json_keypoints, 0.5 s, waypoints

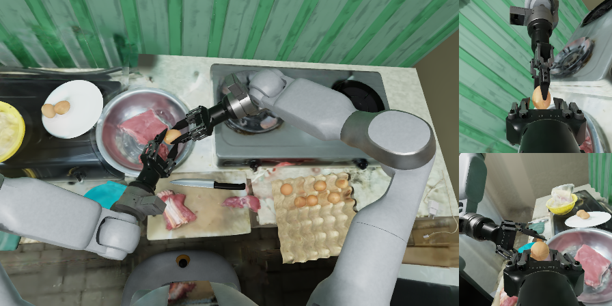R 469 36 356, -26 84 -48, 94 11 -32, 41. L 467 41 352, 89 -39 -25, -44 -54 -71, 53. Camera 147 20 1137, 32 -17 -93, -6 -99 16
{"right": {"points": [500.4, -64.8, 413.2, 440.7, 32.6, 365.5, 498.1, 39.2, 346.2]}, "left": {"points": [360.1, 87.3, 381.9, 450.5, 21.0, 325.5, 482.7, 60.8, 377.9]}}

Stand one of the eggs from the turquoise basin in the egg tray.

{"right": {"points": [489.0, -157.4, 433.7, 436.0, -67.0, 370.0, 484.4, -62.7, 355.8]}, "left": {"points": [313.7, 126.4, 381.4, 390.7, 57.7, 309.9, 432.5, 91.7, 360.4]}}
